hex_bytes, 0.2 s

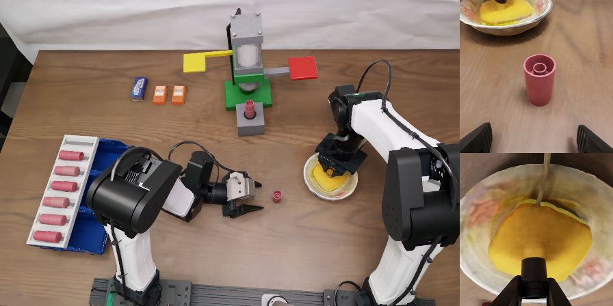R 196 798 311, -9 98 -15, 77 -2 -64, 19. L 9 834 258, 91 41 3, 3 0 -100, 58. Camera 856, -7 90 42, 100 8 0

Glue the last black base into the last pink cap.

5EA6F878F7A366580FDE2800800800800800800611
